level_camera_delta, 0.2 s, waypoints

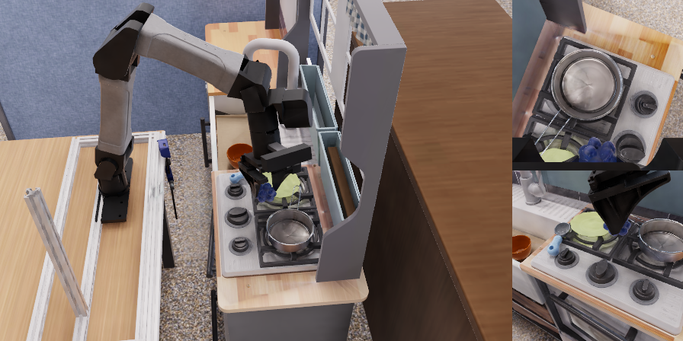R 11 819 804, 14 93 -35, -90 -3 -43, 41. Camera 899, -1 69 72, 100 1 0

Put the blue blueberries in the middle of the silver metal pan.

R502484500499500497459
